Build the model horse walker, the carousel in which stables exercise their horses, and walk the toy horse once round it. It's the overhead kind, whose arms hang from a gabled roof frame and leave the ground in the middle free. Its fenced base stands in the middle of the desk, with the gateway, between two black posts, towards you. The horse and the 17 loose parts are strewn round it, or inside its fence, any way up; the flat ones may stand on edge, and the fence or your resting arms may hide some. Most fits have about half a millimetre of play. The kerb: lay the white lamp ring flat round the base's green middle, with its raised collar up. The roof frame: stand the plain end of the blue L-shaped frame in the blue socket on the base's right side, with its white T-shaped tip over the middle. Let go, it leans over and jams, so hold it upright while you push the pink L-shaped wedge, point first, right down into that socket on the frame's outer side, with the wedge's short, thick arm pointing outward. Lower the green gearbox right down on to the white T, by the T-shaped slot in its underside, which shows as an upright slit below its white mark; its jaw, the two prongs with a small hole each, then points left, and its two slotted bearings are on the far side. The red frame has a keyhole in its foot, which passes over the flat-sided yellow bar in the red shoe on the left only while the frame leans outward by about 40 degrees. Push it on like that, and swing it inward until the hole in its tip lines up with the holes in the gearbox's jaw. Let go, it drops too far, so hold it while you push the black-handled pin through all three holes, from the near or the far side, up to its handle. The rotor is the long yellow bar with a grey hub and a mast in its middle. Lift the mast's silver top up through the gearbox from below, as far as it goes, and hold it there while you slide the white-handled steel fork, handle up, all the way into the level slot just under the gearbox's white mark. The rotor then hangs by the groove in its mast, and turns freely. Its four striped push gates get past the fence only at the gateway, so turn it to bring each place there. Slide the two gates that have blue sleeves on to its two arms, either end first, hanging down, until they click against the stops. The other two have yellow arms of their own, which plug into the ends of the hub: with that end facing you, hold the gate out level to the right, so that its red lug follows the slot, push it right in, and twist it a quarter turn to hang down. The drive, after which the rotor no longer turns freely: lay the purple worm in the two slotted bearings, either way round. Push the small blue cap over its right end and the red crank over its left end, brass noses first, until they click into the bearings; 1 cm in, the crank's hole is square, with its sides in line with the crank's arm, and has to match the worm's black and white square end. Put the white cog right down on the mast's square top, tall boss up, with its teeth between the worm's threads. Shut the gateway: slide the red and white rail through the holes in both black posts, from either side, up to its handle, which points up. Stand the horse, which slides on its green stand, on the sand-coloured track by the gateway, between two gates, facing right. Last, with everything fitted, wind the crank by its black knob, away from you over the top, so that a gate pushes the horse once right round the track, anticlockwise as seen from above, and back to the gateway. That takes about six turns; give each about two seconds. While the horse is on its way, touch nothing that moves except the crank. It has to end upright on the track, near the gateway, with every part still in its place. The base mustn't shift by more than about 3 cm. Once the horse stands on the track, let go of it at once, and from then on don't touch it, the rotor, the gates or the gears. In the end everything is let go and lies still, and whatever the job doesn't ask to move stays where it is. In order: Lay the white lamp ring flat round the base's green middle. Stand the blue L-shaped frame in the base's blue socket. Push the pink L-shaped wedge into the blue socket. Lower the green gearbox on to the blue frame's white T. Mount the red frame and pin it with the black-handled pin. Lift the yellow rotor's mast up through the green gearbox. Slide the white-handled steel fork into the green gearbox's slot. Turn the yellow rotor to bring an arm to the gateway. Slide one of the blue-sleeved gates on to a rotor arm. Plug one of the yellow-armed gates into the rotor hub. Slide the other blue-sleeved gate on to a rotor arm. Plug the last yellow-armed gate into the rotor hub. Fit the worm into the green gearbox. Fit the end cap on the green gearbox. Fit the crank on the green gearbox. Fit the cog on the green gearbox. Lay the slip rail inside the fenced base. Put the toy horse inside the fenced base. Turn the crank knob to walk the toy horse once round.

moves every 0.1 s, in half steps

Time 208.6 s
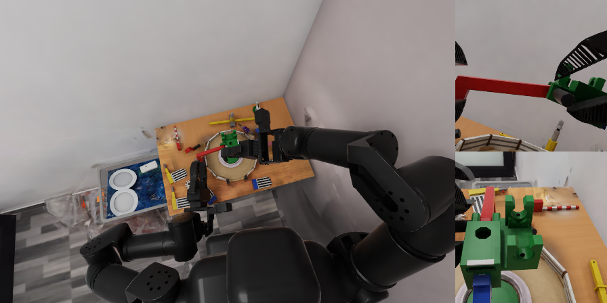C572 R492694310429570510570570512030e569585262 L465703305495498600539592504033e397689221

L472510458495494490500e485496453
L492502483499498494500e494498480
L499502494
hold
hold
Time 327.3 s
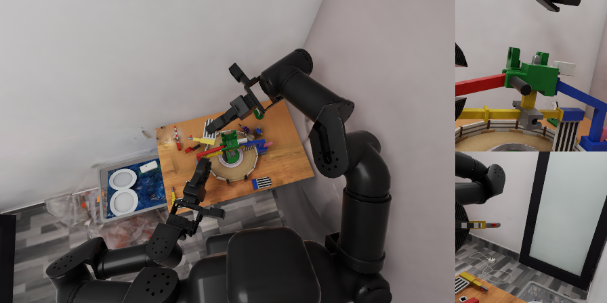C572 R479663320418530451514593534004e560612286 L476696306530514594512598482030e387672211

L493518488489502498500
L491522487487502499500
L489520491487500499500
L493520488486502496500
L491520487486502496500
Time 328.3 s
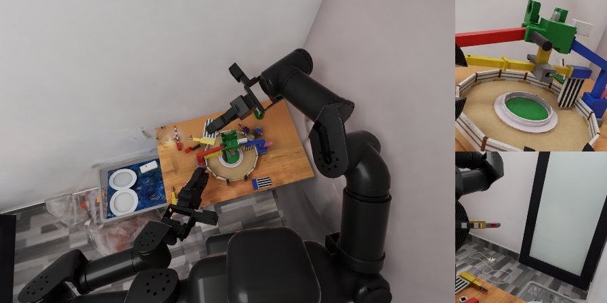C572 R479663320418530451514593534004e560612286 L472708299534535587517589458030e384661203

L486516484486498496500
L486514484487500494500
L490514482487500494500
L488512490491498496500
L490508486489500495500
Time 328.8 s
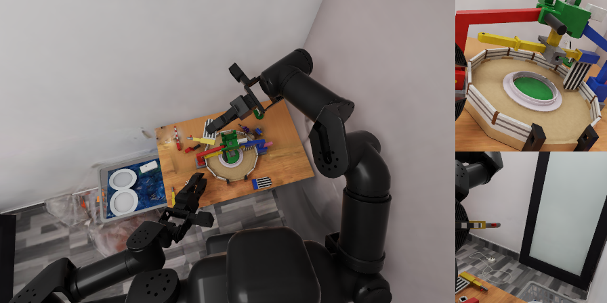C572 R479663320418530451514593534004e560612286 L470714293536546581522581445030e384654198

L486510481485500493500
L484510480485498493500
L486510481485498493500
L491504492493498496500
L488502490492498495500
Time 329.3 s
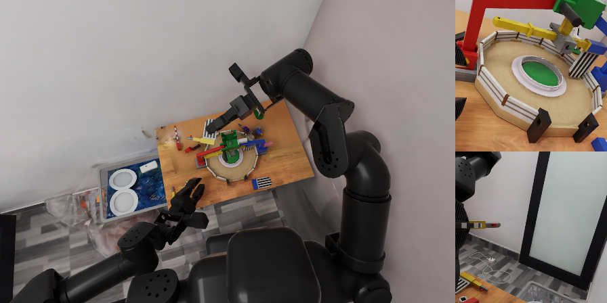C572 R479663320418530451514593534004e560612286 L467717288538553576527572436030e384647192

L487504480485498490500
L481504478483496489500
L485502486488496492500
L485498486488496490500
L485494479484496485500
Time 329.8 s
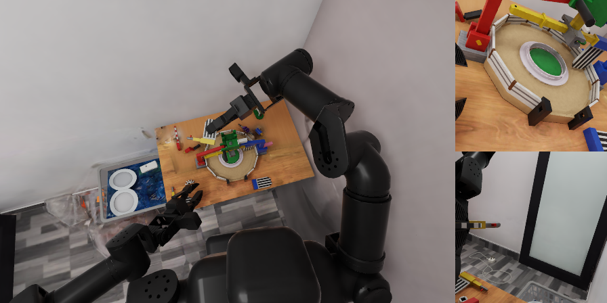C572 R479663320418530451514593534004e560612286 L465717282543559568536558427030e386640185

L479492481485494486500
L478482483484490480500
L476474482480488475500
L468460494482488472500
L466450504488486471500e524460466
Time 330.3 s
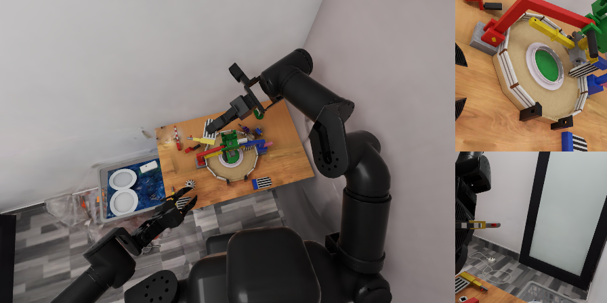C572 R479663320418530451514593534004e560612286 L460711278551559562553534423030e391631175

L460434524495482471500e524468470
L461426532498484470500
L458416547506484473500
L457412556510484473500
L465428554514488478500
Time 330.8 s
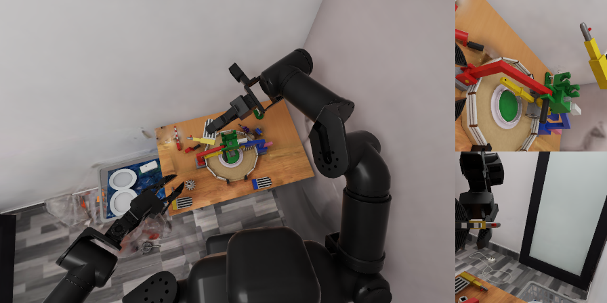C572 R479663320418530451514593534004e560612286 L451691288557544570570518431030e395628170

L469444549514490485500
L485472526508494491500
L495490508
hold
hold
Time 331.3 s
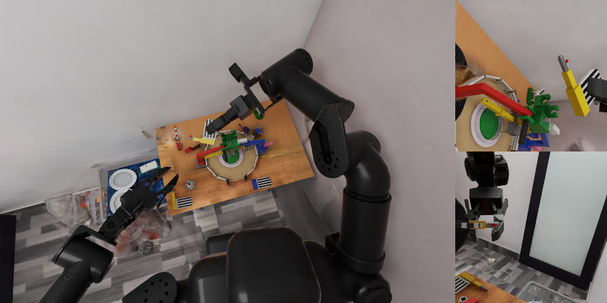C572 R479663320418530451514593534004e560612286 L448686292556537574574517435030e394630171

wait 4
R498500496e500498500
R489502488503496499497e500500500
R478504479507490500497e497502501
R467502467509486501497e494504501
R458502458512484500497e493504500
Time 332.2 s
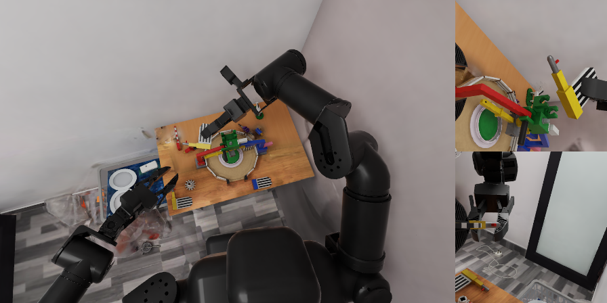C572 R475664316421533448513591539004e560612286 L448686292556537574574518435030e394630171

R450498451515480503497e490504501
R444492447520478506497e490506501
R438486445525476506497e488504500
R434474443527476510497e488504500
R428462446529478514497e490504501
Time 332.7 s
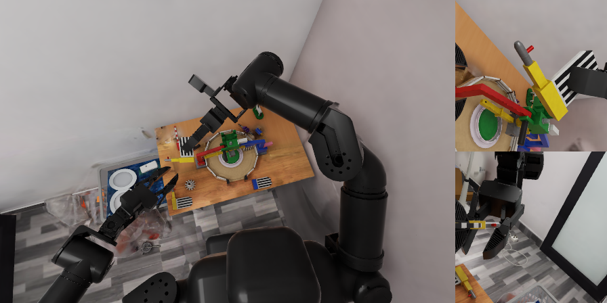C572 R459661303431544442499579562004e557612285 L448686292556537574574518435030e394630171

R427450448531480518497e491502499
R425434454534484522497e494500498
R427420458536486526497e496500500
R430404464536490528497e497500501
R436390470534494532497e498500499
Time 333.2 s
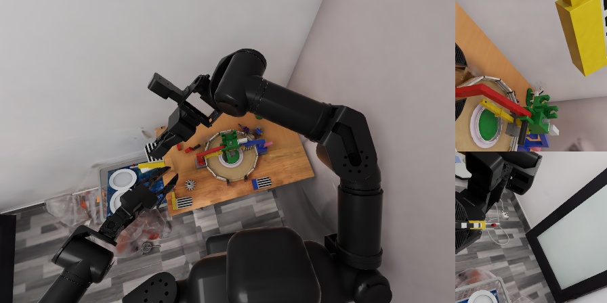C572 R441642294428549451478550584004e555612285 L448686292556537574574518435030e394630171

R441378476532498535497e500500500
R450370485531502537497e502500501
R463364491528504535497e502500501
R474362495523506534497e503498499
R482366498520508535497e504500500
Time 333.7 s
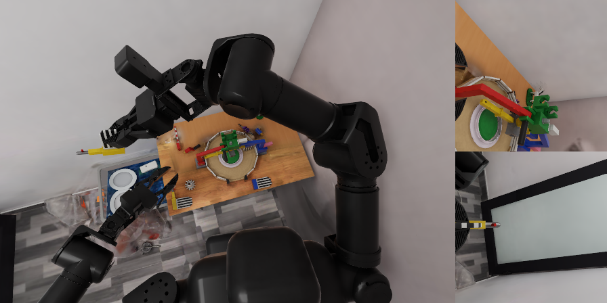C572 R430609293413536467471517594004e555612285 L448686292556537574574518435030e394630171

R493378503517508532497e506502502
R502392504513508528497e506502502
R506412509509508523497e504500500
R507434504506504516497e502500501
R504464505503504509497e500502500
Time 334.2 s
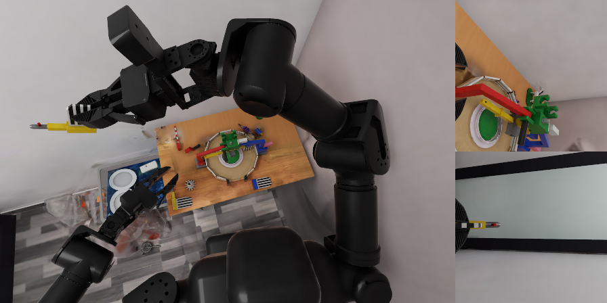C572 R430586294405521476476502597004e557612285 L448686292556537574574518435030e394630171

R502486501e502502501
hold
hold
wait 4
R498506503501502498497e498498499
R492522512509506494497e498496496
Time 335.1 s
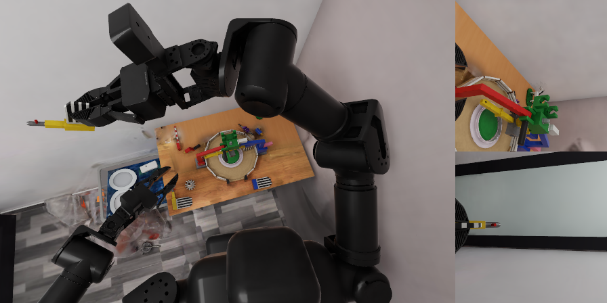C572 R430587295405521478478501597004e557612285 L448686292556537574574518435030e394630171

R484546521522512488497e496492495
R479566532534516481497e497488493
R479580544543520478497e497486491
R482590557552524474497e498484489
R490594567562524471497e498482489
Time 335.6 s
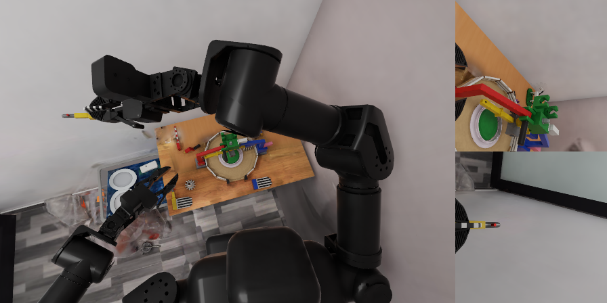C572 R426603306408539503491472596004e556609283 L448686292556537574574518435030e394630171

R499588578571524472497e499480487
R508578584576522471497e500478486
R517566587583520468497e499476483
R522550581587514468497e499476483
R523542567587506468497e502476482
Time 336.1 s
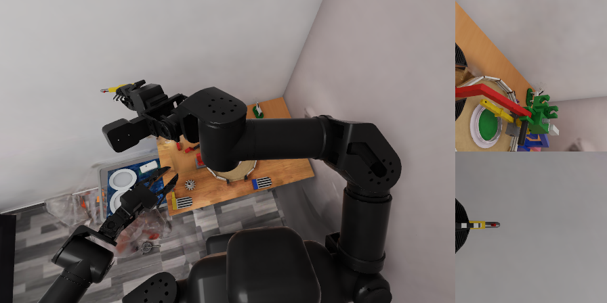C572 R429621330425537555490412547004e556603279 L448686292556537574574518435030e394630171

R526534555588500467497e503474481
R526530541588494467497e504474479
R525534521582488465497e506474480
R526544505576482463497e506476480
R526554489570476462497e507476478
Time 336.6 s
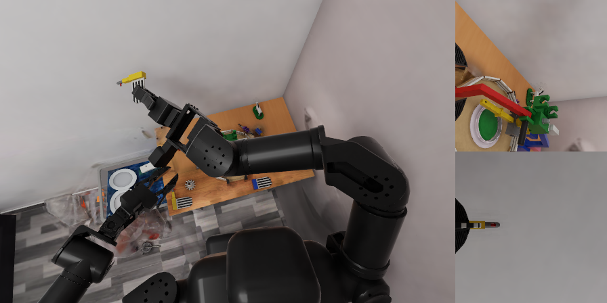C572 R434628336425510565463412471004e558597275 L448686292556537574574518435030e394630171

R531570477561472461497e509476479
R538580470554470461497e509476479
R546588465544470462497e510478478
R554594461536470463497e511478479
R562592459527470465497e510480480
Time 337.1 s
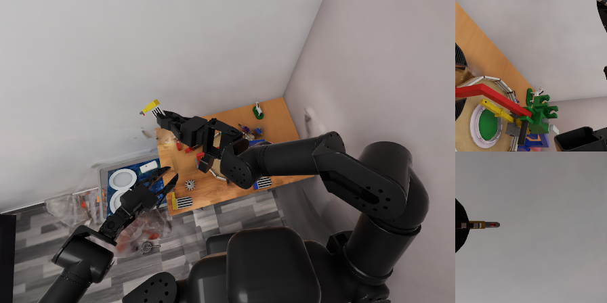C572 R444649325411513544456448427004e560592270 L448686292556537574574518435030e394630171

R565588461521474468497e510482480
R563574465515478474497e509484482
R559564467510482478497e509486487
R551552473507484481497e506490487
R538536482503488488497e504492491
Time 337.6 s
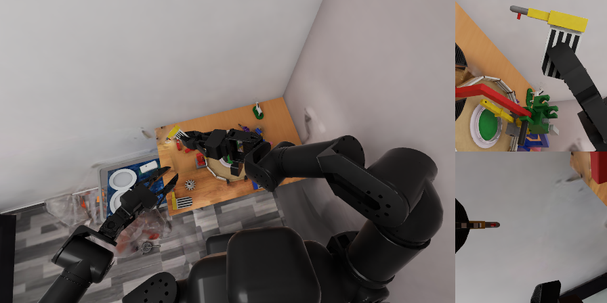C572 R458666315408528528463465414004e562589266 L448686292556537574574518435030e394630171

R523518491503496492497e502496494
R509506497e502498497
hold
hold
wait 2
R498496499502496501497e501502503
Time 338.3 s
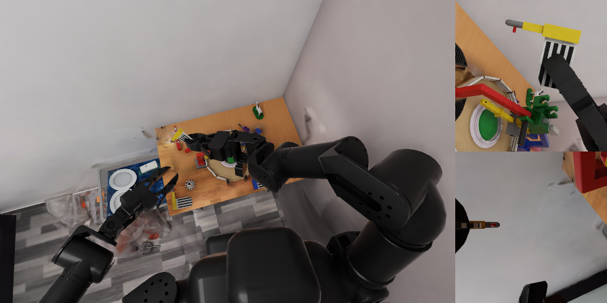C572 R460668314409530527463466413004e563588265 L448686292556537574574518435030e394630171

R493490493506488502497e502502504
R488484485511478502497e501504506
R487484475516468501497e500506507
R492486471520462499497e502506508
R502494468522456495497e503508509
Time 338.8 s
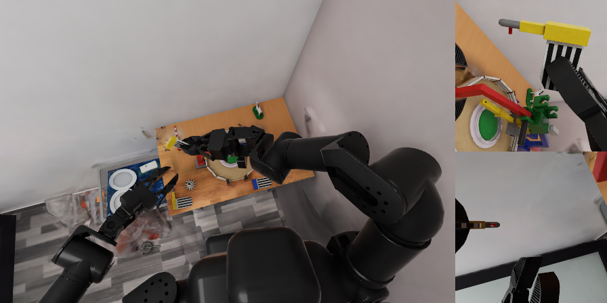C572 R458665307404528503491479403004e563589267 L448686292556537574574518435030e394630171

R516504465524450489497e504508512
R532518466524450485497e505508510
R546528473524450482497e502508511
R563542479522450476497e502510511
R575548491522456474497e502510511
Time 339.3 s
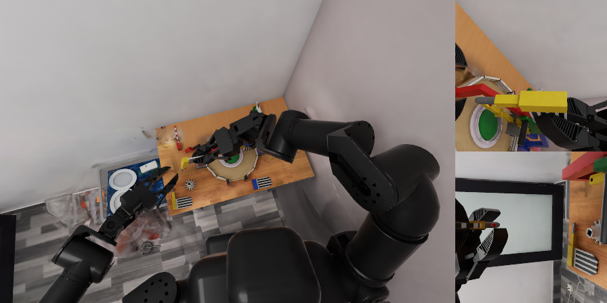C572 R470672297419547467537498407004e564591269 L448686292556537574574518435030e394630171

R581548500518460471497e503508509
R581544507516466472497e503508509
R572536513512474477497e503506507
R557528511509482482497e501504506
R535518508505490489497e501504503
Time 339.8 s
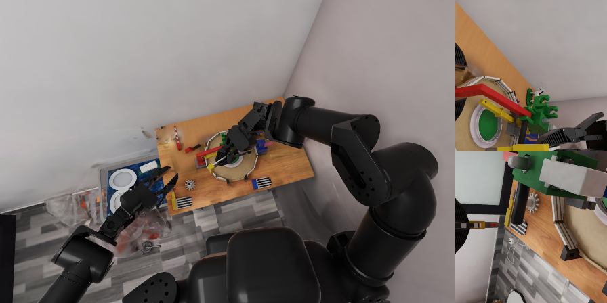C572 R488682298441567455559498419004e565592271 L448686292556537574574518435030e394630171

R512506503500496496497e501502503
hold
hold
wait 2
L532490499497506493500e493506510
L602470490488522478500e480520530
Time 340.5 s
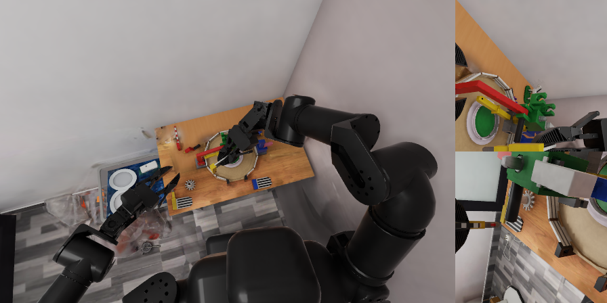C572 R489682298442568454560497420004e565592271 L453685292560536571572512432030e393631172

L659452467482536469500e472530546
L635456461486532477500e478526538
L562478478495516492500e491512518
L515494495
hold
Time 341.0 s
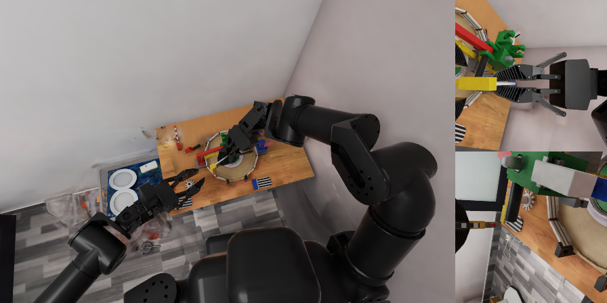C572 R489682298443568454560497420004e565592271 L473678287575533557561498421030e389636179

hold
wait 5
L511506509e491514518
L540520530500502500500e473544564
L562528545e468566598
L555520536e479558584
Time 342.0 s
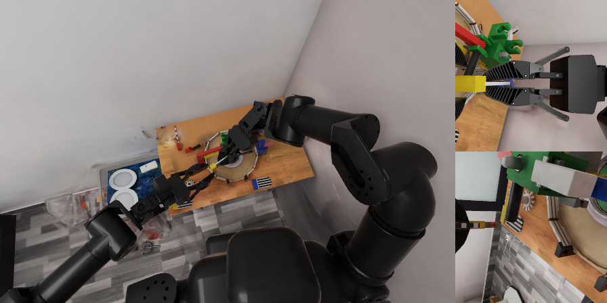C572 R489682298443568454560497420004e565592271 L482682293576533557560498420030e385643190

L525508516e492526538
L503502507
L496502502
hold
hold
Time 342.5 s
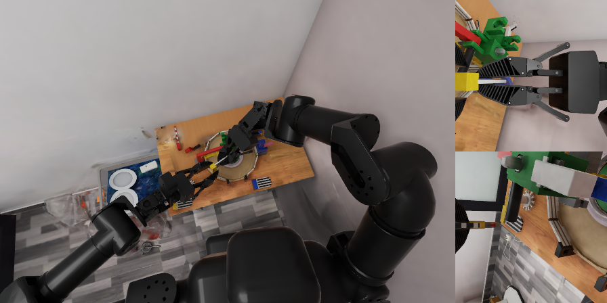C572 R489682298443568454560497420004e565592271 L484683294576533556560498420030e384646194

L499500502500500500470
L499500502500500500470
L497500501500500500480
L499500502500502500485
L499500502500502500485
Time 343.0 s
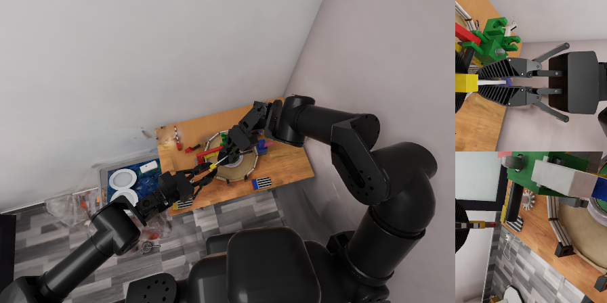C572 R489682298443568454560497420004e565592271 L484683295576533556560498420016e384646194

L499502502500500500485
L500502500
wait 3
R500500500500500500514
R500500500500500500512
R500500500500500500509
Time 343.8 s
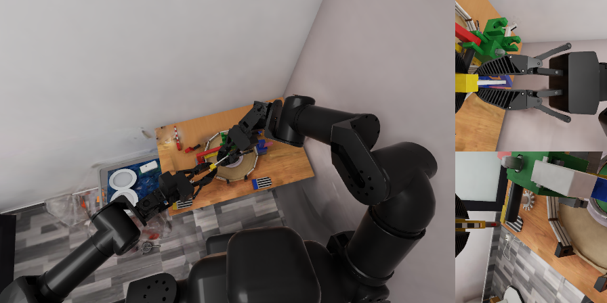C572 R489682298443568454560497420012e565592271 L484683295576533556560498420016e384646194

hold
hold
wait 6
R512484510e509496497
R537454531e527490491
R543444540e533488490
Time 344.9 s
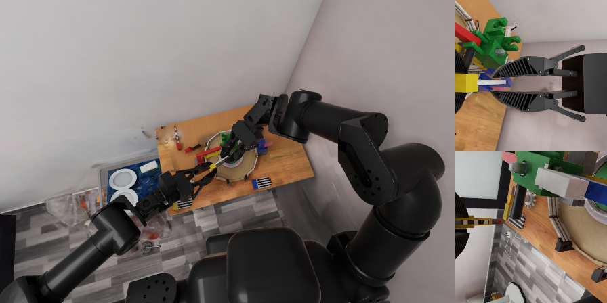C572 R493678300443568453561496421014e567592271 L484683295576533556560498420016e384646194

R523468524e519492493
R506492506
hold
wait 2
R531520508497506491500e498498499
R597556522487520472500e492498497
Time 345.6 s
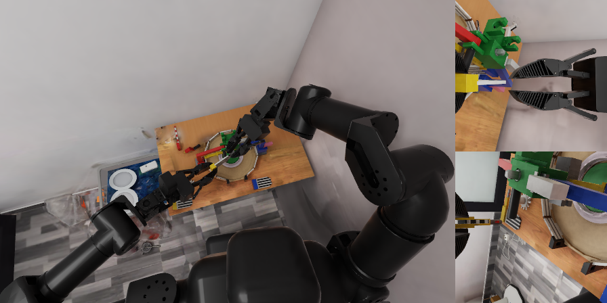C572 R501677305445570455557492418014e570591270 L484683295576533556560498420016e384646194

R649576527479532458500e489498498
R631558518482528465500e492498497
R559522507491512485500e496500500
R511504502
hold
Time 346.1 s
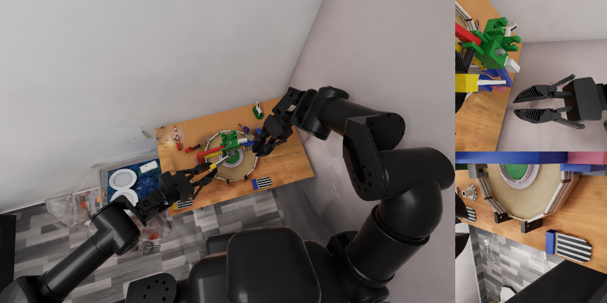C572 R520686308452575455542474413014e568591270 L484683295576533556560498420016e384646195

hold
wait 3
L503502499506502502490
L507506500513502506490
L514514497521504509490
L518516495526506512490
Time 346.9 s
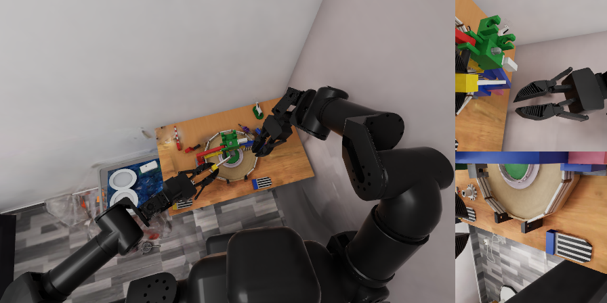C572 R520686308452575455542474413014e568591270 L486685295576530558557512419016e384648196

L520520494527506513490
L522518492530508512490
L522520492530508512490
L518522498531506515490
L519522496531506515490
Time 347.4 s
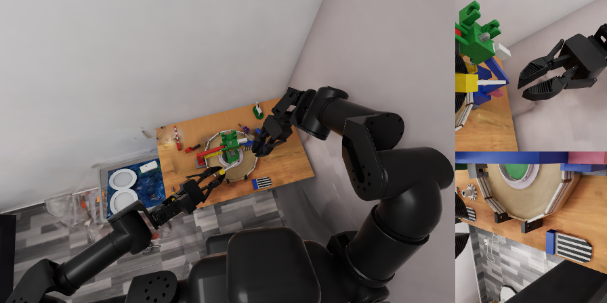C572 R520686308452575455542474413014e568591270 L491690294576523561548544424016e383653200

L519520496529506514490
L519522496529506514490
L518520498532508513490
L519522496530508512490
L518522498529506514490
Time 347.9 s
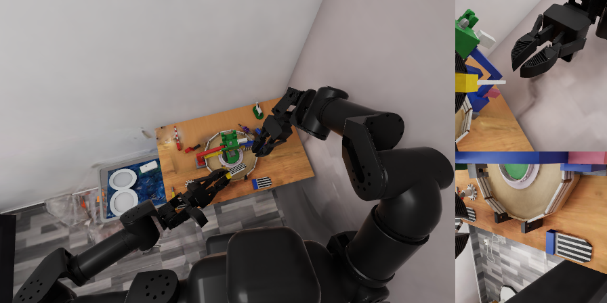C572 R520686308452575455542474413014e568591270 L496694293578515561535570438016e384659204

L518522498531506515490
L517522499531506515490
L517522499529506514490
L517520499529506514490
L510514499518502509490
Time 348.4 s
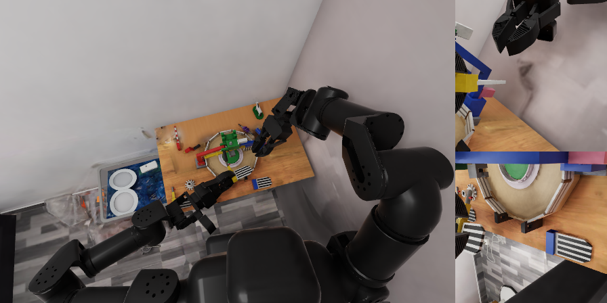C572 R520686308452575455542474413014e568591270 L501699292580509560521589459016e385666209

L508512498515502507490
L511512498521504509490
L512514500521504509490
L509514501518504509490
L509512501516502508490
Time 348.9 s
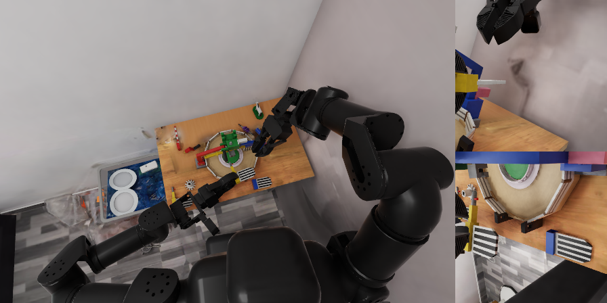C572 R520686308452575455542474413014e568591270 L504702292581505558512596475016e386669211

L507510500516502508490
L508508498515502507490
L506508502513502506490
L507508500511502505490
L504508500511502505490
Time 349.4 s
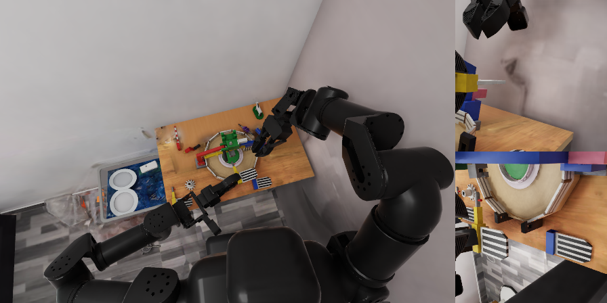C572 R520686308452575455542474413014e568591270 L506704291583503556506599487016e387672213

L504506500509502504490
L504506500509502504490
L504506500509502504490
L502504501
L500502504503500502490
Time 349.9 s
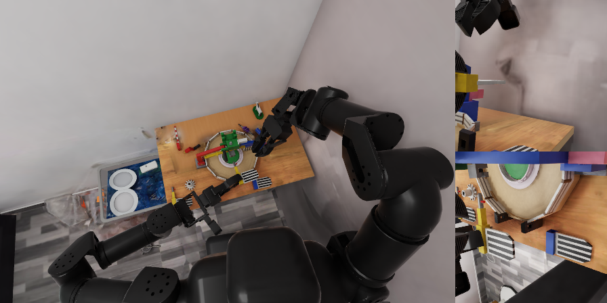C572 R520686308452575455542474413014e568591270 L507706291584502555502600494016e388674214

L500502507
L499502509503500502490
L499502509506500502490
L499502509
L500502507503500502490
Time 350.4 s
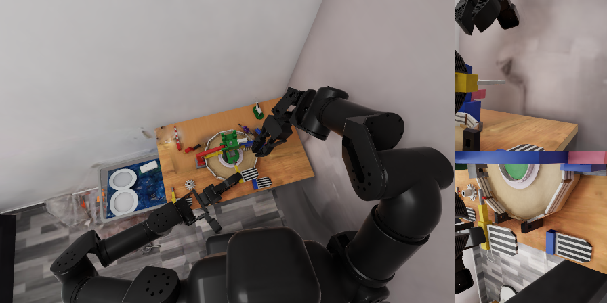C572 R520686308452575455542474413014e568591270 L507706293584501555501600497016e388674215

L500500507505502503490
L499500509506502502490
L497500508
L500500504
hold
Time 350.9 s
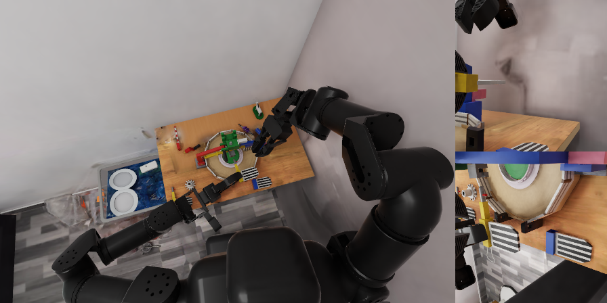C572 R520686308452575455542474413014e568591270 L507707294584501554500600499016e389675216

hold
L498498503
L498498503
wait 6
L499498502
L500498504
L498500506
L497502508
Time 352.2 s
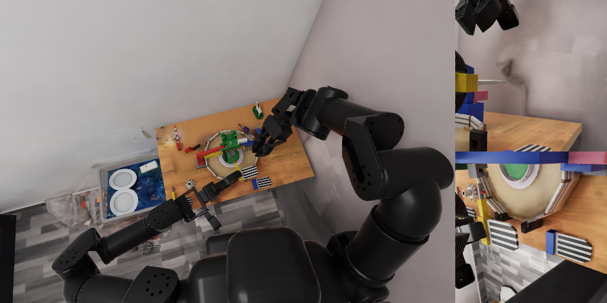C572 R520686308452575455542474413014e568591270 L507707295584500554500600500016e389675216

L497500508
L500500504
L500500504503502499490
L498500506
L497500508
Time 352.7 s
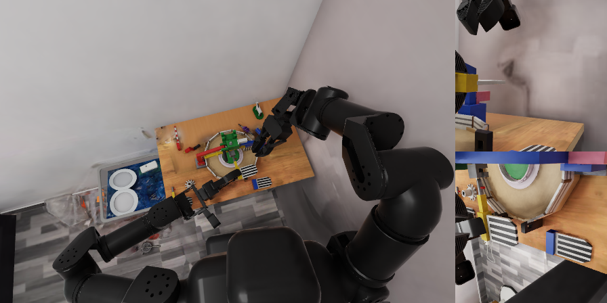C572 R520686308452575455542474413014e568591270 L507707297585499553500600501016e389675217

L498500506
L498500506
L500500504
L500500504
L498500506
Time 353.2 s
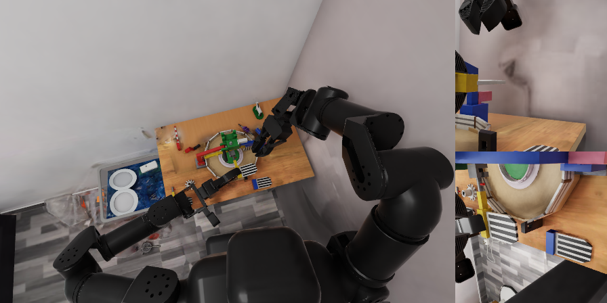C572 R520686308452575455542474413014e568591270 L506707298585499553500600501016e389675218

L497498508
L498498506
L497498508
L500500504
L498500506
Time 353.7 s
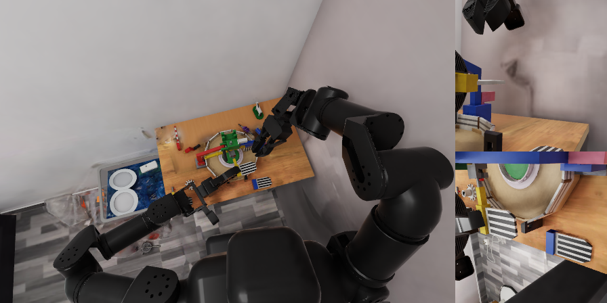C572 R520686308452575455542474413014e568591270 L506707299585499553500600501016e389675218

L498500506
L498500506
L498500506
L498498506
L498498506
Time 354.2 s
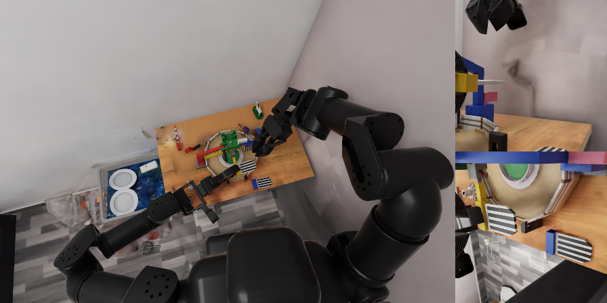C572 R520686308452575455542474413014e568591270 L505707301585499553500600501016e390676219

L498500506
L498500506
L498498506
L498498506
L499498509
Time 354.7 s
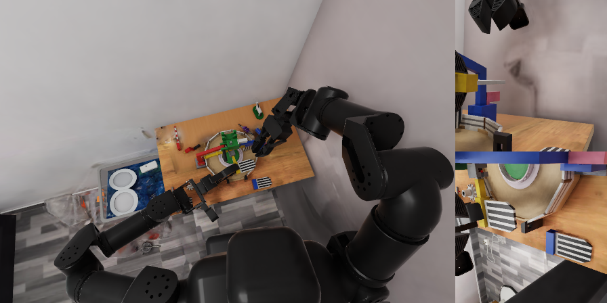C572 R520686308452575455542474413014e568591270 L505707302585499553500600501016e390676219

L498498506
hold
hold
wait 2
L500500500497500512490
L500502500491500525490
